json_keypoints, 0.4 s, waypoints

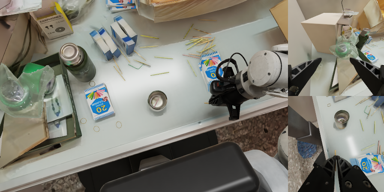R 162 -223 95, -2 37 -93, 95 -28 -13, 3. L 250 416 229, 75 -29 -59, -37 -93 0, 82. Camera 110 13 890, 17 -6 -98, -32 -95 0
{"right": {"points": [164.5, -267.3, 206.6, 151.3, -219.3, 96.8, 172.9, -225.7, 93.7]}, "left": {"points": [160.6, 451.5, 300.5, 231.8, 368.8, 228.9, 269.2, 464.1, 229.4]}}

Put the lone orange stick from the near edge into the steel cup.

{"right": {"points": [221.3, -197.7, 255.4, 193.8, -124.1, 164.0, 214.6, -121.6, 162.2]}}
